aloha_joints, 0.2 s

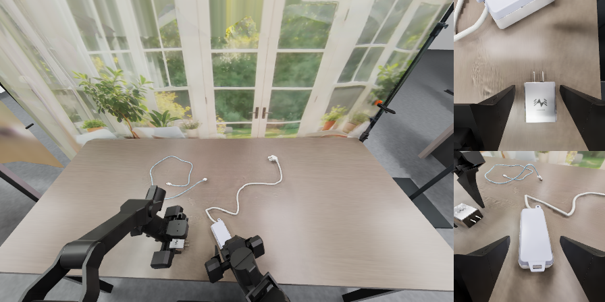R joints 40 93 23 38 10 6, 309 -3 42, 76 40 -52, 47 -88 0, 72. L joints 1 105 63 -48 24 91, 314 161 25, 2 -40 -92, -100 -1 -1, 64. Camera 92 -4 693, 72 2 -70, 4 -100 1
[0.024, 1.830, 1.108, -0.840, 0.412, 1.590, 0.75, 0.690, 1.627, 0.409, 0.663, 0.176, 0.110, 0.84]

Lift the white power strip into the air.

[0.042, 1.814, 1.144, -0.910, 0.412, 1.608, 0.75, 0.679, 1.709, 0.422, 0.730, 0.159, 0.090, 0.84]
